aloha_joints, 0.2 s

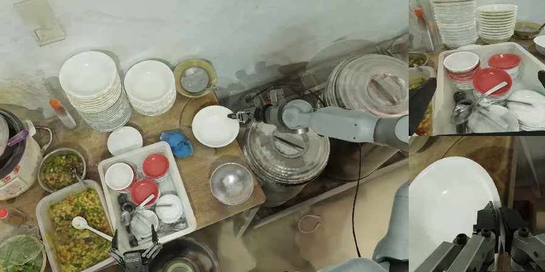R joints -136 -48 76 83 146 -12 3, 682 -136 42, 55 46 -70, 11 -87 -48, 8. L joints 98 -63 -70 -135 -40 32 26, 421 318 175, 93 -28 -25, -29 -96 2, 100. Camera 162 212 1280, 36 -17 -92, -42 -91 0
[1.704, -1.108, -1.229, -2.349, -0.697, 0.559, 0.459, 1.00, -2.382, -0.845, 1.323, 1.447, 2.544, -0.205, 0.053, 0.08]

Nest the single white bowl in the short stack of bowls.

[1.704, -1.108, -1.229, -2.349, -0.697, 0.559, 0.459, 1.00, -2.336, -0.831, 1.332, 1.481, 2.562, -0.224, 0.084, 0.00]
